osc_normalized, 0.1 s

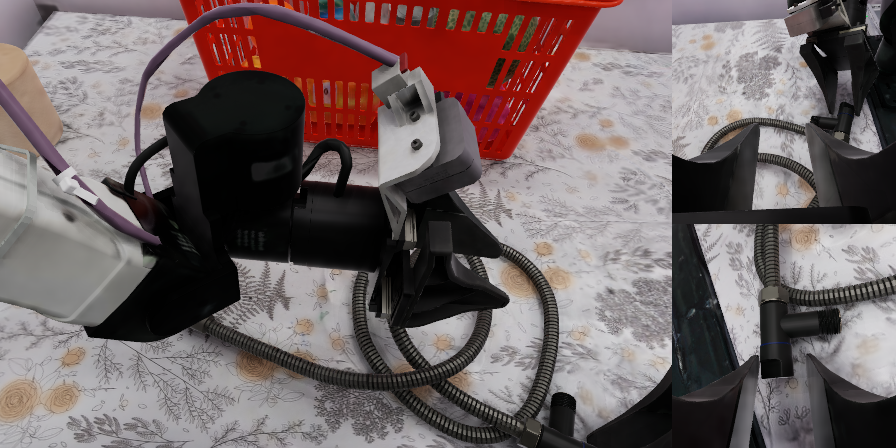R 113 -199 30, 20 87 -44, 82 -40 -41, 36. L 202 -84 151, 3 -100 -7, -100 -3 -4, 39. Camera -7 18 455, 62 4 -78, 9 -100 2

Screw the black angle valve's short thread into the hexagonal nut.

[0.000, -0.004, 0.040, -0.001, -0.010, 0.000, 0.14, 0.000, -0.001, 0.004, 0.000, 0.000, 0.000, 0.14]
